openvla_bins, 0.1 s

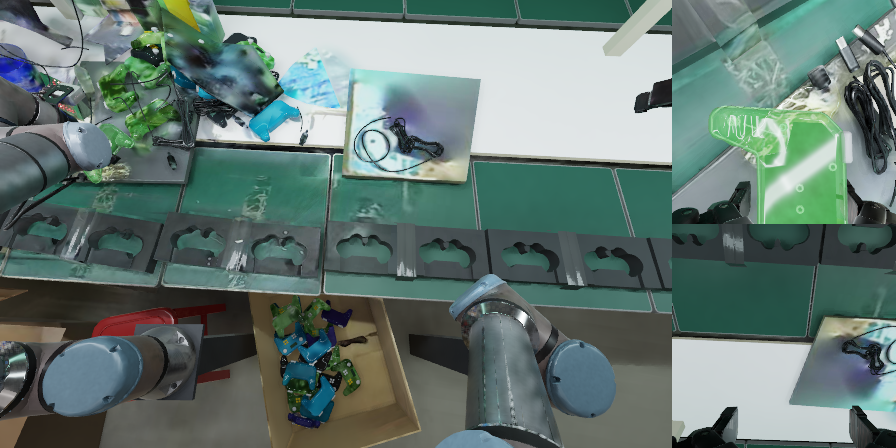R 462 -167 407, 0 -18 98, -100 -1 0, 88. L -585 -187 741, -5 9 100, -75 -66 2, 73. Camera 1507, 1 -33 -94

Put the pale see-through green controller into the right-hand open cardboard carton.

128 128 128 128 128 128 255 130 128 125 128 128 128 98
